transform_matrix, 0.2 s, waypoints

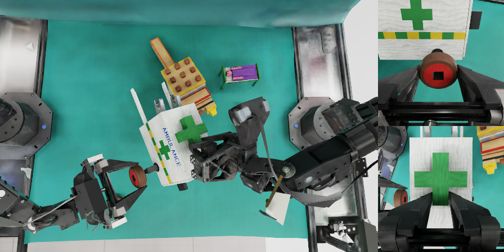R -84 -59 280, 35 61 -71, 37 -79 -50, 22. L -154 79 221, 36 -80 -49, -92 -38 -6, 50. Camera -145 -12 826, 18 -5 -98, 0 -100 5
right matrix: 0.859 0.371 0.352 -0.084 0.088 -0.785 0.613 -0.059 0.504 -0.496 -0.707 0.280; gripper: 0.022
left matrix: 0.139 -0.923 0.358 -0.154 -0.473 -0.380 -0.795 0.079 0.870 -0.059 -0.490 0.221; gripper: 0.050

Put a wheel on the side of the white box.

right matrix: 0.859 0.373 0.351 -0.085 0.089 -0.785 0.614 -0.059 0.504 -0.496 -0.707 0.280; gripper: 0.000
left matrix: 0.134 -0.925 0.356 -0.152 -0.472 -0.375 -0.798 0.073 0.871 -0.061 -0.487 0.220; gripper: 0.009
